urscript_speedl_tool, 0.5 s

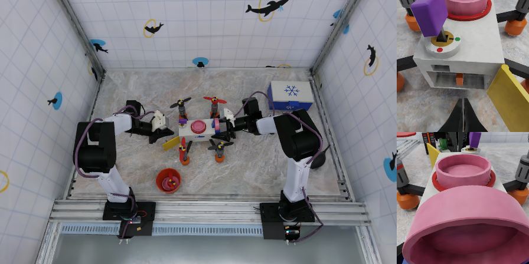R 48 870 506, -96 28 -3, -3 1 100, 75. L -136 871 488, 85 51 10, 13 -3 -99, 1. Camera 950, -2 87 49, 100 2 0

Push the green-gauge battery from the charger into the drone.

speedl(in_tool([0.000, 0.000, 0.000, 0.00, 0.00, 0.00]), a=5) # right
rq_move(160) # right
speedl(in_tool([-0.003, -0.003, -0.009, 0.00, 0.00, 0.00]), a=5) # left
rq_move(250) # left
